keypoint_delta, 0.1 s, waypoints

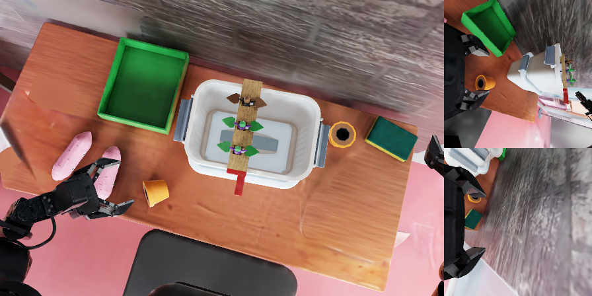R 419 749 153, 3 56 83, 100 -2 -2, 107. L -208 928 88, 75 57 33, 35 9 -93, 80. Camera 1049, 0 99 17, 100 0 0

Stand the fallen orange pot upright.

L504542486500501478513501491
